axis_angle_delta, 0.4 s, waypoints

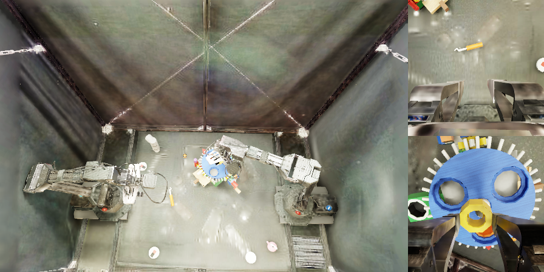R 182 -75 174, 1 1 -100, -53 85 0, 36. L 3 255 275, 0 -29 -96, -100 0 0, 30. Camera -223 0 1250, 44 0 -90, 2 -100 1

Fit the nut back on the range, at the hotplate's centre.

right position: -0.2 0.9 0.1; rotation: -0.03 0.05 1.00 8.9; gripper: 0.0
left rotation: 0.38 0.21 -0.90 0.1; gripper: 3.0
